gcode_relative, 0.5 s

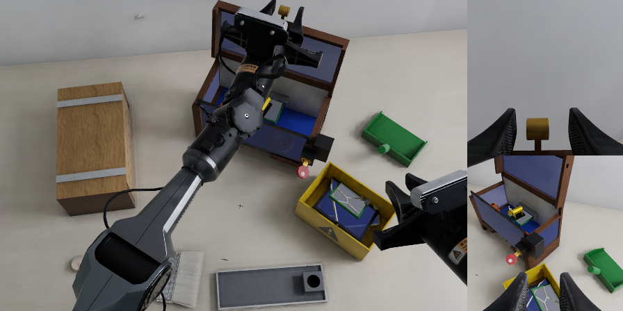R 260 -236 275, 85 22 -47, 25 -97 -1, 25. L 580 -125 288, 87 -49 1, -49 -87 -1, 42. Camera 4 33 950, 44 -6 -89, -13 -99 0

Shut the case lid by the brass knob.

T1 G91 G1 X0.0 Y0.0 Z0.0 A0.0 B0.0 C0.0 S25.9
T2 G91 G1 X0.8 Y0.5 Z-0.1 A-0.1 B0.0 C-0.4 S41.9
